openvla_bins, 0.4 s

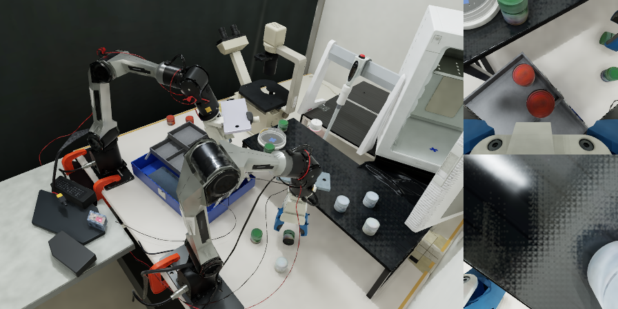R 172 216 973, 2 62 78, 97 17 -16, 58. L 4 23 1023, 42 68 60, 7 63 -77, 30. Camera 849, 7 -74 -67

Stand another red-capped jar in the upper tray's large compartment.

128 128 128 128 128 128 105 127 137 135 131 125 133 0
